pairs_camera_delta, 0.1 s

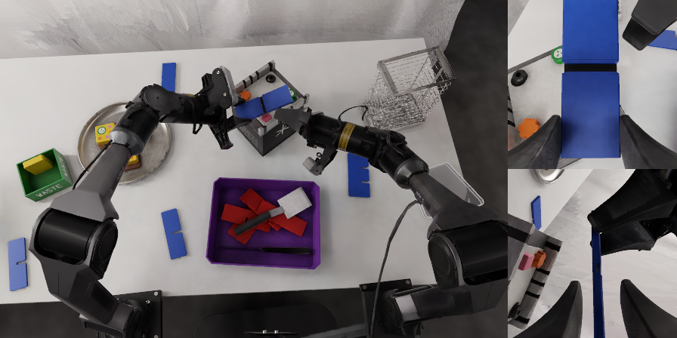R 63 -111 753, -86 -34 37, -36 -9 -93, 27. L -26 -126 781, 71 -6 70, 28 94 -20, 42. Camera 906, -2 -38 -93

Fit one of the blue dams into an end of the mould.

R: position x=-28 y=-12 z=+11 rotation rx=+0.2 ry=-0.6 rz=+0.2 grip=-1 | L: position x=+0 y=+0 z=+0 grip=-41
